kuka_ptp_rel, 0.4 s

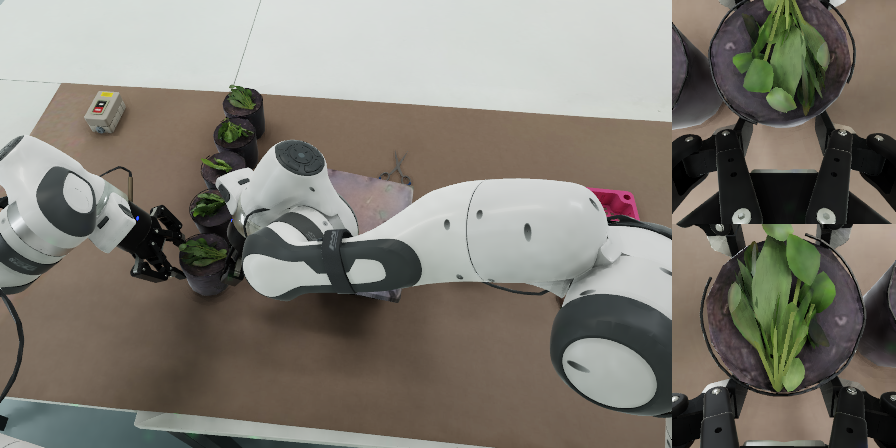R joints 26 37 33 -95 -2 148 -38, 400 252 67, -4 45 -89, 100 1 -4, 56. L joints -15 -17 13 -153 -36 132 116, 397 336 70, 2 -48 -88, -100 -3 -1, 56. Camera -10 5 864, 54 6 -84, 9 -100 -1

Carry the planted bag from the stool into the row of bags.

R: PTP_REL {A1 -2.28, A2 -1.51, A3 0.95, A4 -3.81, A5 0.86, A6 1.90, A7 -1.51}
R: GRIP(56.5)
L: PTP_REL {A1 0.93, A2 0.87, A3 1.63, A4 0.18, A5 0.51, A6 -0.46, A7 2.24}
L: GRIP(56.0)
